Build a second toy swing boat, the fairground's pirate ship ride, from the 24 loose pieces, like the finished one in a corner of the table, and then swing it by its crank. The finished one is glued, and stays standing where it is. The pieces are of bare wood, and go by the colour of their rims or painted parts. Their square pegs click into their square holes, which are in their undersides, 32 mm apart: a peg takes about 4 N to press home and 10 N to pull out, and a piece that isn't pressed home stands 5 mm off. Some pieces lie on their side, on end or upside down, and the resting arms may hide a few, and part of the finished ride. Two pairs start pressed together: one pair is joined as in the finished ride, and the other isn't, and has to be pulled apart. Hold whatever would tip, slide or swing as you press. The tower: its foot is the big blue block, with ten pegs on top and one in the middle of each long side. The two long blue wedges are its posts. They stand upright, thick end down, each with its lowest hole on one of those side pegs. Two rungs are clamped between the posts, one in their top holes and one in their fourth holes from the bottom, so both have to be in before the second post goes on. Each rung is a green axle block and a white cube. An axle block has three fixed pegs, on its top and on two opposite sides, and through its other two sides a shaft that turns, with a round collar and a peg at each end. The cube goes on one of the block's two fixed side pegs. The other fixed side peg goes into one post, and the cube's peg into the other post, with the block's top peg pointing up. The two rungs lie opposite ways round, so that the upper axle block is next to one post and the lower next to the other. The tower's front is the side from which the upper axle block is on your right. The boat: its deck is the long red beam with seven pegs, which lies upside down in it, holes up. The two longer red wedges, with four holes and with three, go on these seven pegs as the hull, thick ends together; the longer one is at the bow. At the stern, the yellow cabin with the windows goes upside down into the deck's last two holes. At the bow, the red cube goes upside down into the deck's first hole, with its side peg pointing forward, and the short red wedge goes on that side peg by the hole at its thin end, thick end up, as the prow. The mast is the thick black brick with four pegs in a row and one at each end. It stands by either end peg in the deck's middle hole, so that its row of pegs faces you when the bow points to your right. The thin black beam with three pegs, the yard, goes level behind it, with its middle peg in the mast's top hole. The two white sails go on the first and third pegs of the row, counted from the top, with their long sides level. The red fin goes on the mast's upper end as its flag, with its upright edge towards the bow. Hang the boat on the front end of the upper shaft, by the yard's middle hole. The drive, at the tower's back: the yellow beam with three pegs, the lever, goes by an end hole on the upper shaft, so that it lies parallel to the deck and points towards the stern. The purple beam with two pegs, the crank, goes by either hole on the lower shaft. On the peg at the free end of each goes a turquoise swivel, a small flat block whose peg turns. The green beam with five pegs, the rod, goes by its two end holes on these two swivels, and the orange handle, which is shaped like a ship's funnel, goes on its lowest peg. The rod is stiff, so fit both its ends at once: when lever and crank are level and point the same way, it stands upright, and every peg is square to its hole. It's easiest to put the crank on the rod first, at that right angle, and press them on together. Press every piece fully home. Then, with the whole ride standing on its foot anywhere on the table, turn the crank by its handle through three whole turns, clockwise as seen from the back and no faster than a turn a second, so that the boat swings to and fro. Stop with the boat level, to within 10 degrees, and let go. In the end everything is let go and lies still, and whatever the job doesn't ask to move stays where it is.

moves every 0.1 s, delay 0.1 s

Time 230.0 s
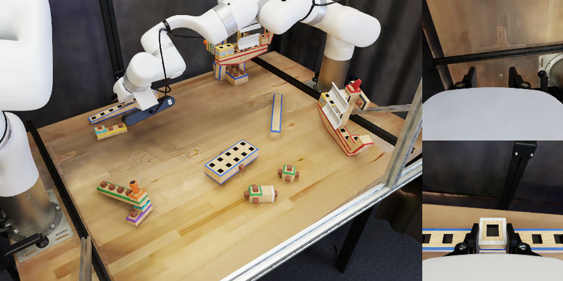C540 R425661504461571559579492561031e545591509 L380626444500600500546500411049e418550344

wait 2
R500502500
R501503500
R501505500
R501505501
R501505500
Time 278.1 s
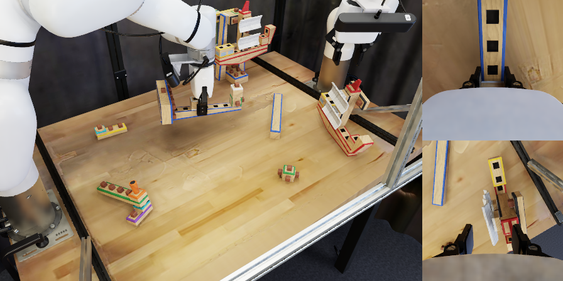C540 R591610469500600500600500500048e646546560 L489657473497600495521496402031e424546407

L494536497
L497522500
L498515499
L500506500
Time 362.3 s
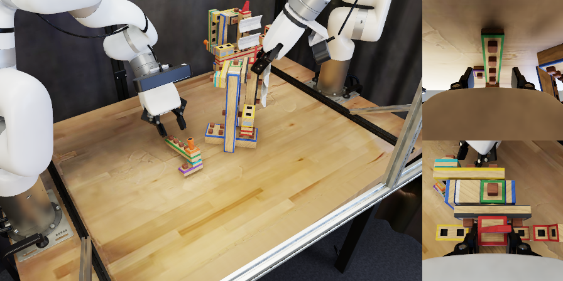C540 R528611464450586507515501599031e613535550 L471659451540572443582500558056e406543416

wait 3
L505509492
L510519485
L512524478499501499500
L511523479
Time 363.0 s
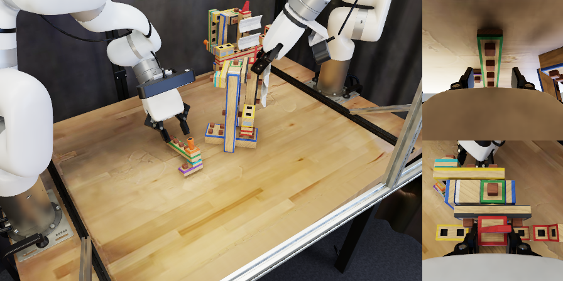C540 R528611464450586507515501599031e613535550 L474663448541572444581499558056e408544416

L507516485
L505510489
L502505496500500500460
L500502497500500500460
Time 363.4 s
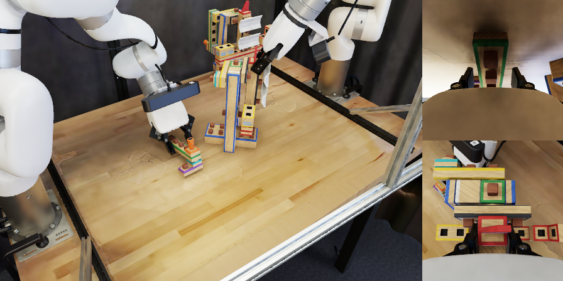C540 R528611464450586507515501599031e613535550 L477669443541571444582499558056e410545417

L500501499500500500460
L500500500500500500469
L500500500500500500469
L500500500500500500469
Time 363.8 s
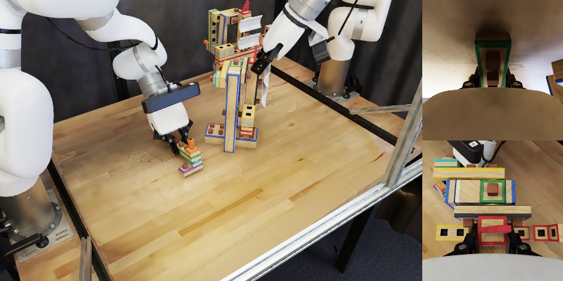C540 R528611464450586507515501599031e613535550 L477669442541571443582499558031e410545417

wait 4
L500492500
L500483500
L500476501
L499474502500499501490
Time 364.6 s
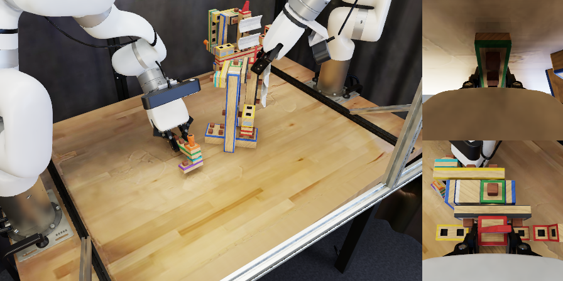C540 R528611464450586507515501599031e613535550 L477665442541571443582499557031e409543415

L500477504497492504490
L500480506495486507490
L499484506493483509490
L500487506493481509490
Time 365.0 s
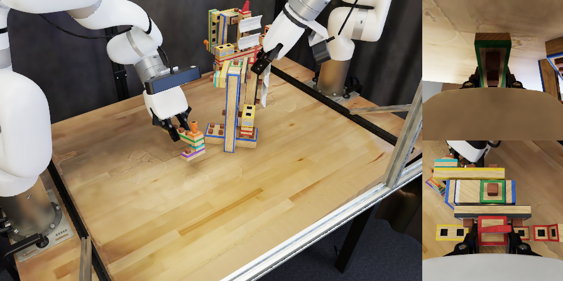C540 R528611464450586507515501599031e613535550 L477656443543571445572509569031e406540410

L500489505491479510490
L499489504490478510490
L499489505490478510490
L499489505489478510490
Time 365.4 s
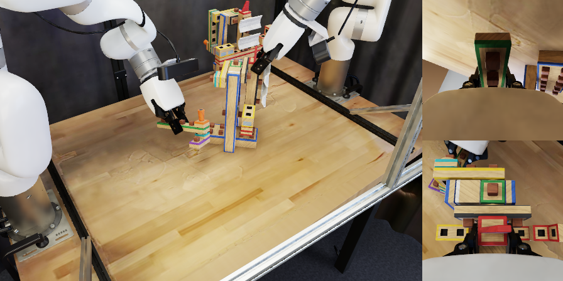C540 R528611464450586507515501599031e613535550 L477651445549571450544530585031e403538405

L500490504488478510490
L499491504488478509490
L499491504488478509490
L499491504487478509490
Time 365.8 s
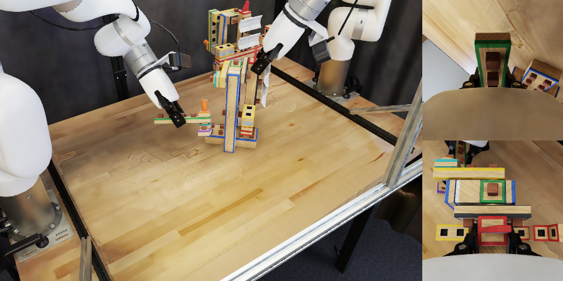C540 R528611464450586507515501599031e613535550 L478647447555570454508550586031e401537402

L500491504487479508490
L500492504486479508490
L499492504486478507490
L499492504486478507490
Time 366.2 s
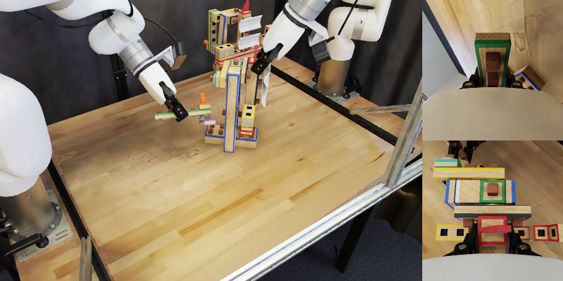C540 R528611464450586507515501599031e613535550 L478643449560569458477564573031e400536399

L499492503485479507490
L500492503485479506490
L499492504484479506490
L499492503484480506490
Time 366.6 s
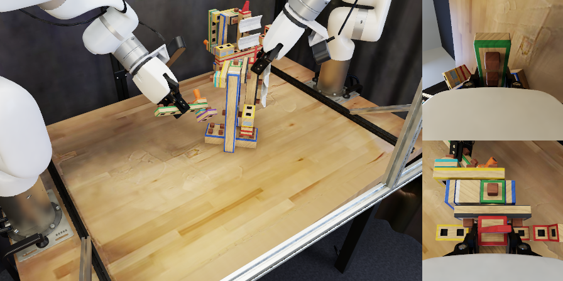C540 R528611464450586507515501599031e613535550 L478640450566566464447575540031e397535395

L500492504484480506490
L500491504483480505490
L499491504483480504490
L499492504483480504490
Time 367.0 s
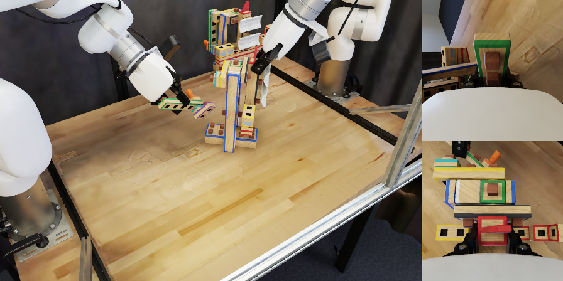C540 R528611464450586507515501599031e613535550 L478636452571563468434575502031e396534392

L500492504482480504490
L501492503482481504490
L501493503482481504490
L502494502481481503490
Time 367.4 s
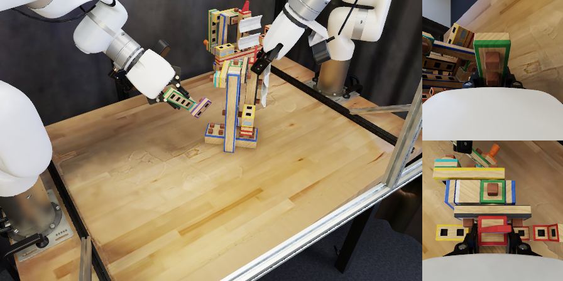C540 R528611464450586507515501599031e613535550 L479633453576560474435565461031e394534390

L503495501481482502490
L504495501481482502490
L506496501480482502490
L507497500480483502490
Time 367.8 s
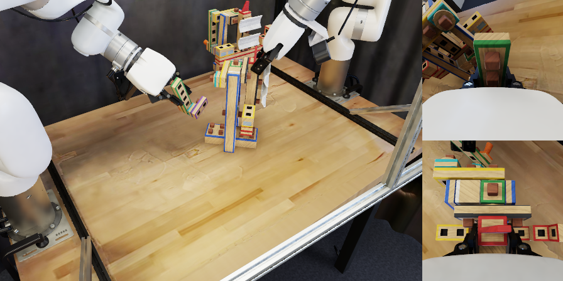C540 R528611464450586507515501599031e613535550 L481630454581555479449546427031e393533388

L509498498479483502490
L511499498479483501490
L513500497481486500490
L514501496482487500490
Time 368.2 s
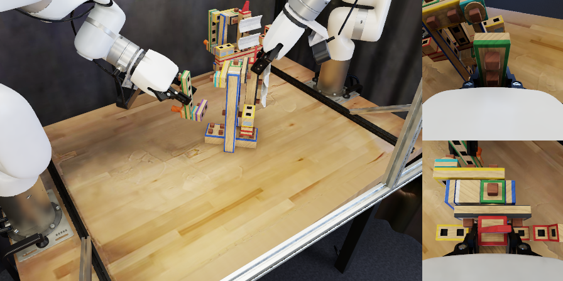C540 R528611464450586507515501599031e613535550 L485629454584551483471518406031e393533387

L516501496487490501490
L518501495491494501490
L520500495495498500490
L520501496
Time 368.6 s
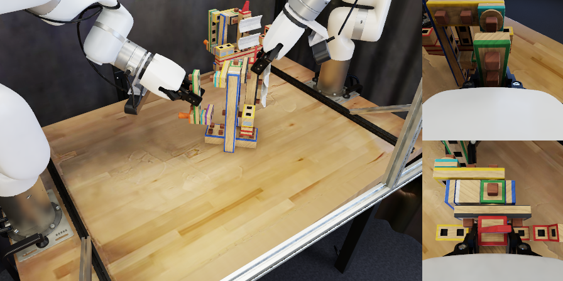C540 R528611464450586507515501599031e613535550 L492629453586549486484500401031e395533388

L512500498
L504500499
hold
hold
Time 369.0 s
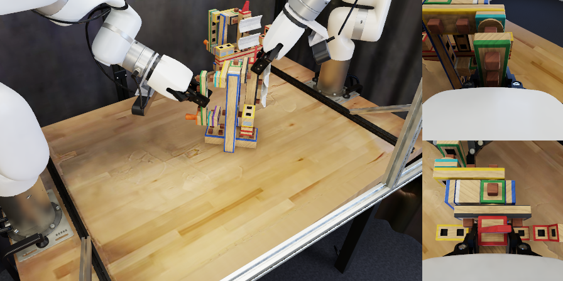C540 R528611464450586507515501599031e613535550 L496629452586549485483500401031e396534390

L501499501501500499490
L502498501501500497490
L503499500
L502501500
L502501500
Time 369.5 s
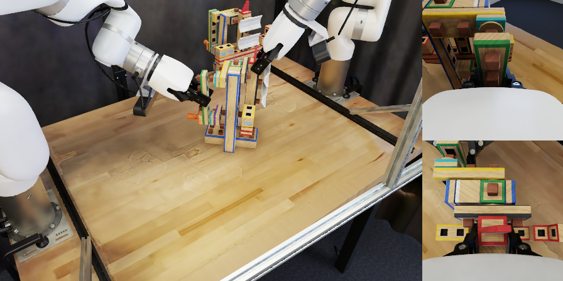C540 R528611464450586507515501599031e613535550 L497629452587546485483501401031e397534390

L503500499
L503500499
L502499498
hold
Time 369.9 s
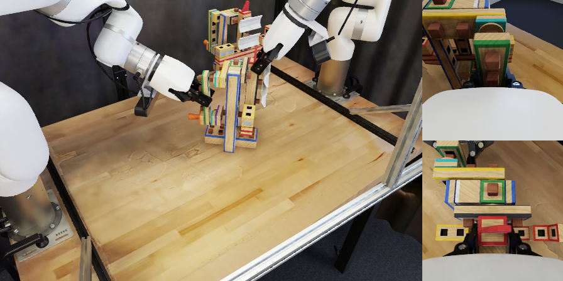C540 R528611464450586507515501599031e613535550 L497629452587546486483501401031e397534390

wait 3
L501500500
L501499501499500499490
hold
hold
L500501500500499501490
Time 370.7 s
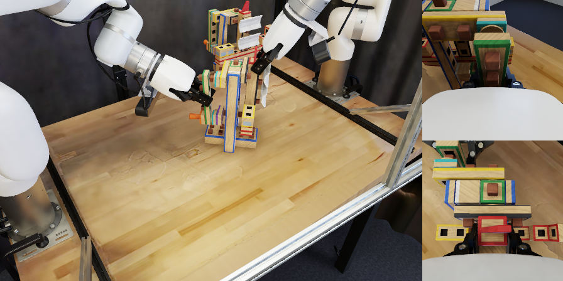C540 R528611464450586507515501599031e613535550 L498628452588546485483501401031e397534390

L501501500500499502490
L502500499501500502490
L502499500501501502490
L502499500501501502490
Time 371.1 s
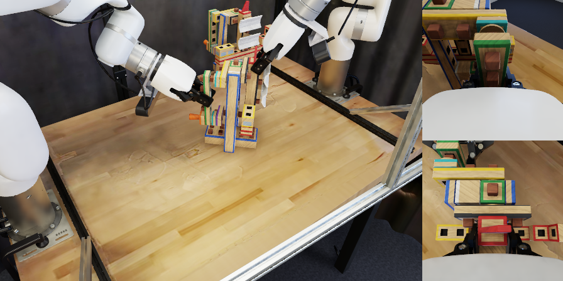C540 R528611464450586507515501599031e613535550 L498629452587548486484500401031e397534390

L502499500501500502490
hold
hold
hold
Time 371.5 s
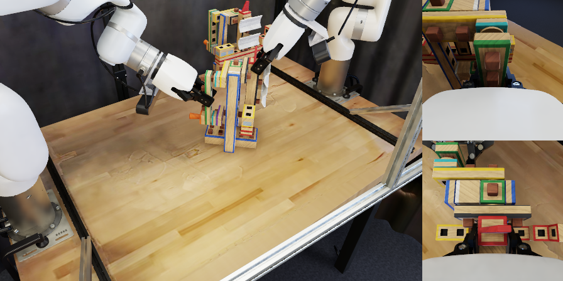C540 R528611464450586507515501599031e613535550 L499629452585550486484501401031e397534390

hold
L502499499501501501490
L505499498
L506499497501502501490
L505500497
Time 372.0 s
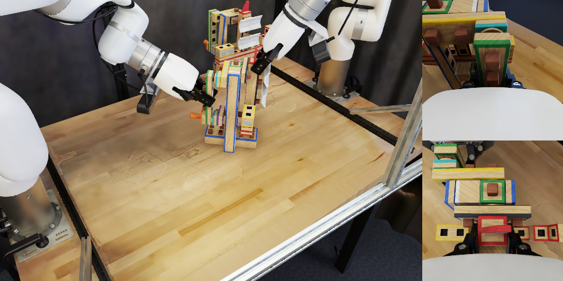C540 R528611464450586507515501599031e613535550 L499629452585551486483502401031e397534389

L505499498
L505499498
L505499498
L506499497500501499490
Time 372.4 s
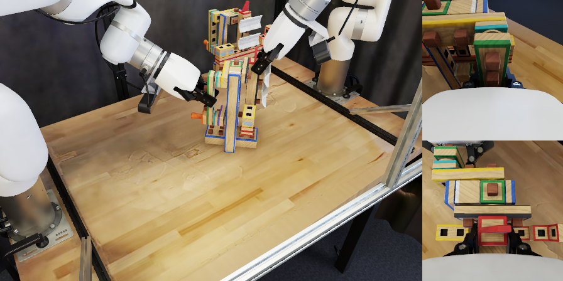C540 R528611463450586507515501599031e613535550 L500629451584552486482502402031e397534390

L506499497
L505499497
L500500500500500500490
hold
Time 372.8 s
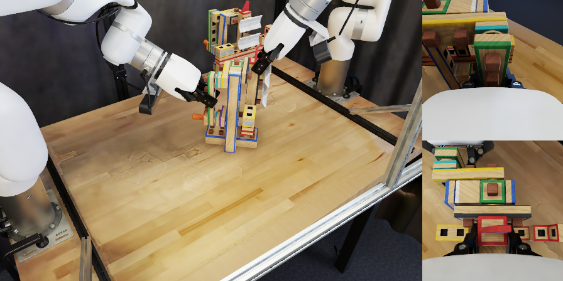C540 R529611463450586507515501599031e613535550 L501629451584552485482502402031e398534390

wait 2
L502498499500499501490
L502497498500498502490
L503497497
L503498497500501501490
L503499498
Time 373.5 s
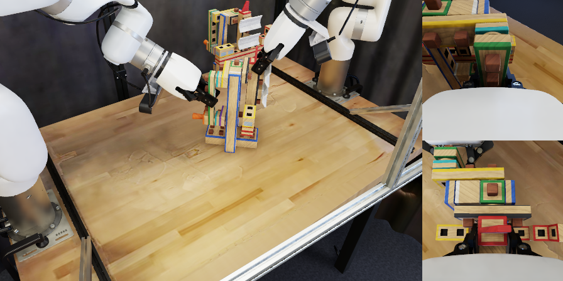C540 R529611463450586507515501599031e613535550 L501629451583554487484501401031e397534389

L503499498
L503499498
L503499498
L501499499500500499490
L499500501500500497490
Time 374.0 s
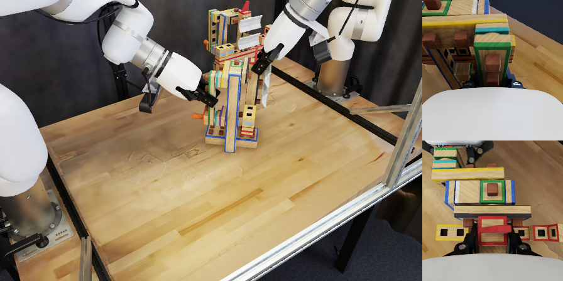C540 R529611463450586507515501599031e613535550 L501629451583554487484501401031e397534389

L499500501500500497490
L498501502500501498490
L499500502
hold
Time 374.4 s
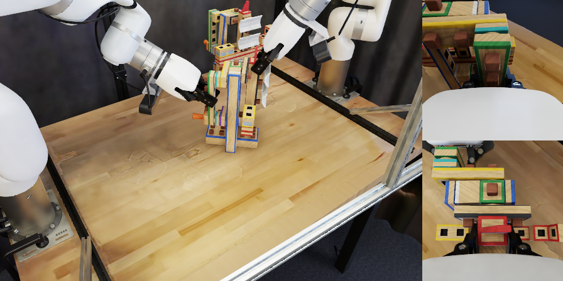C540 R528611463450586507515501599031e613535550 L501629451585551486483502401031e397534390

hold
hold
R500500500500501500519 L500500501500499500519
R500500500500501500519 L499500501500499500519
R500500500500500500516 L499500500500500500516
